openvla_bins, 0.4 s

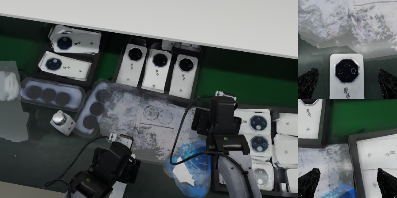R 201 60 872, 14 -20 97, 97 22 -9, 85. L -87 184 881, 16 -12 98, 95 28 -12, 90. Camera 951, 0 -37 -93

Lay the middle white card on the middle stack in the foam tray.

128 128 128 128 128 128 230 128 132 134 128 128 128 244
